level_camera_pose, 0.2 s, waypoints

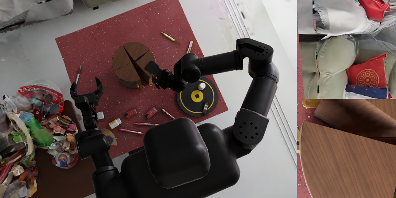R 36 1196 272, -32 91 27, 57 -5 82, 13. L -295 1077 244, -21 27 94, 98 -1 22, 94. Camera 1349, 0 99 13, 100 0 0
R509799318468591527557495582013 L426769311479527594598499522094

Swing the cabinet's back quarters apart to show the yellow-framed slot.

R515799327467590529544488589000
